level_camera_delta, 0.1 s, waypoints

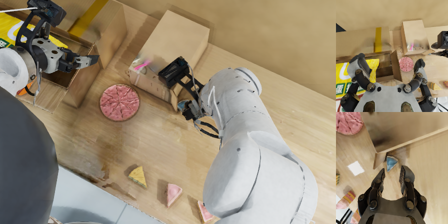R 61 923 386, -28 91 30, 74 1 67, 41. L -207 750 467, 48 56 68, 82 0 -58, 120. Camera 965, 0 93 37, 100 0 0

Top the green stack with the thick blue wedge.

R501500501500499500499
